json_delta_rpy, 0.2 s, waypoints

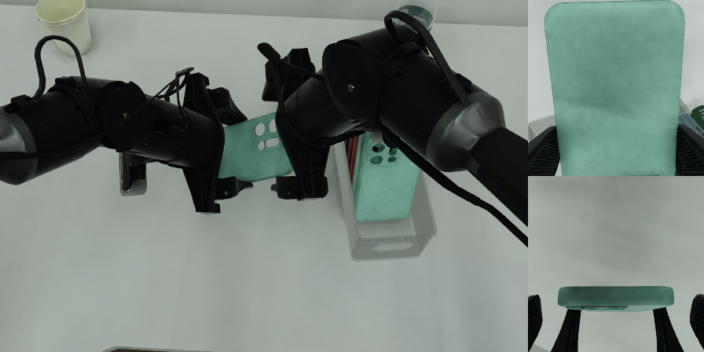R 365 -19 176, 28 34 -90, -92 -16 -35, 99. L 370 32 137, 38 -47 -80, 93 16 34, 73. Camera 20 -28 691, 50 4 -86, 8 -100 0

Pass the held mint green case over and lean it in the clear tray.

{"right": {"position": {"x": -0.2, "y": 4.4, "z": -5.1}, "rotation": {"roll": -0.4, "pitch": 0.1, "yaw": 0.0}, "grip": 1.00}, "left": {"position": {"x": -1.0, "y": -3.0, "z": 4.8}, "rotation": {"roll": -0.7, "pitch": -0.4, "yaw": -0.1}, "grip": 0.63}}
